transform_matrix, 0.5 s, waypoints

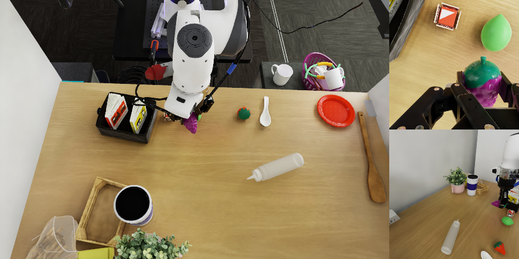R 554 22 104, -4 0 -100, -31 95 1, 45. Camera 949 -1 828, -44 5 -90, 1 100 5
matrix: -0.950 -0.309 -0.036 0.554 -0.309 0.951 -0.003 0.022 0.035 0.008 -0.999 0.104; gripper: 0.045

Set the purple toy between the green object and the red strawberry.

matrix: -0.996 -0.088 -0.004 0.487 -0.088 0.996 0.001 0.125 0.004 0.002 -1.000 0.081; gripper: 0.004
